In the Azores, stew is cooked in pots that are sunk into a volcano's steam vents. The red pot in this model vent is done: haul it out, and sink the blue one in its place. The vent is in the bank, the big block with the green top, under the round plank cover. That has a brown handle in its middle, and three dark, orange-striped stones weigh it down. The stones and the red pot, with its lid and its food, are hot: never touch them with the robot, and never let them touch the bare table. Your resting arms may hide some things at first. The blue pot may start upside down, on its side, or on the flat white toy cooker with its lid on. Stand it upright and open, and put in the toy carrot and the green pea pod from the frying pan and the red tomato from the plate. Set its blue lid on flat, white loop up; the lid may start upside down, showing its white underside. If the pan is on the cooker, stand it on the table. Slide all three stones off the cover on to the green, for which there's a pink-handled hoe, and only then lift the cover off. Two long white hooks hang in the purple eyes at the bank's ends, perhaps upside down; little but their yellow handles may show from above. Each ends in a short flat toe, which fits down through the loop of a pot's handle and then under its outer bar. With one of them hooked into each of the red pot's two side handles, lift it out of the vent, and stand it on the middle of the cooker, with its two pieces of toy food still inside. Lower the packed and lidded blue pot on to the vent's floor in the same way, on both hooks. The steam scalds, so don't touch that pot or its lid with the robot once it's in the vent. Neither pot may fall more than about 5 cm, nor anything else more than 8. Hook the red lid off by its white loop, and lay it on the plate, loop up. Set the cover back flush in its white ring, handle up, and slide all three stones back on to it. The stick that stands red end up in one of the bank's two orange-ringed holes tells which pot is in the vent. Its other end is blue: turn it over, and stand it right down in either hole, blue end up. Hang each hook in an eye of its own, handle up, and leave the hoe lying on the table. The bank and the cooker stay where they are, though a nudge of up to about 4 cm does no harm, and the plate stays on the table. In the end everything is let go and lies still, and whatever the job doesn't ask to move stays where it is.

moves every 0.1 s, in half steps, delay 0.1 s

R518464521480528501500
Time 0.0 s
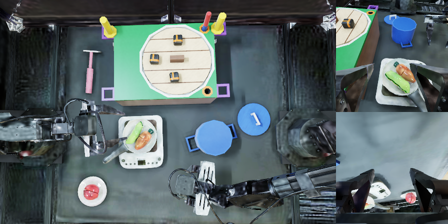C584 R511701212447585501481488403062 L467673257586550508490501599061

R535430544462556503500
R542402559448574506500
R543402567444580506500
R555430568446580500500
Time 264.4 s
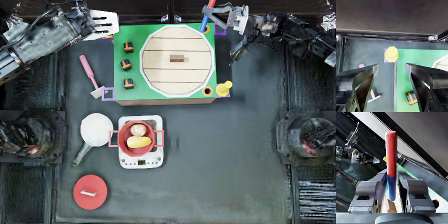C584 R523654335403507523519581556012 L450658328498587549400500496043

R502506502410504533490
R502508504410504531490
R502508504410502531490
R502508504412500530490
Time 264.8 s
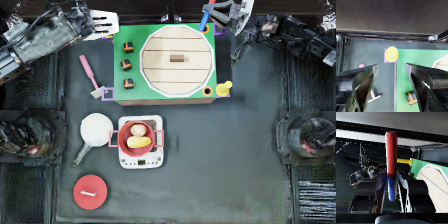C584 R523652335403501522504599512012 L450658328498587549400500496043

R504508504412500530490
R504504504410500531490
R504506506410498531490
R504506506410496533490
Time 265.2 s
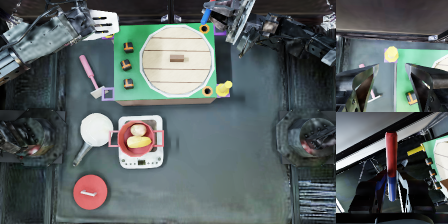C584 R522651335403495522486590459012 L450658328498587549400500496043

R504506506412496532490
R506506506412496532490
R506502506412494532490
R506502506412492532490
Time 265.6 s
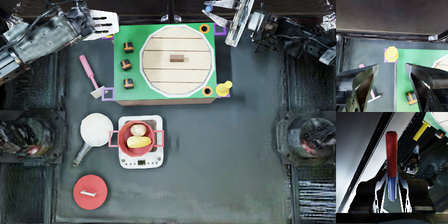C584 R523649335404488523474546415012 L450658328498587549400500496043

R506504506412490532490
R504528506443494520490
R504554506475498508490
R504564504490502501490
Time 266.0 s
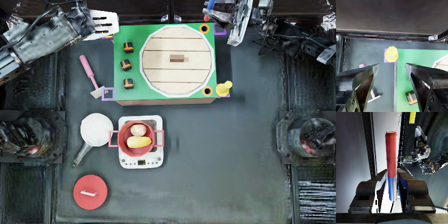C584 R523649336404483524475503403012 L450658328498587549400500496043

R504558504
R504548504
R502542502
R502530500
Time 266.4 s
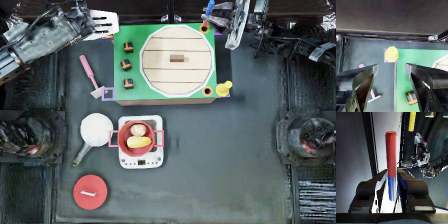C584 R523657336405483525475501403012 L450658328498587549400500496043

R502522500
R504516500
R502514502
R502514500
R502514500
R502514500
R502514502
R502514502
R504512502
R504512502
R502512500
R502512500
R502512500
R502512500
R502512500
R502510500
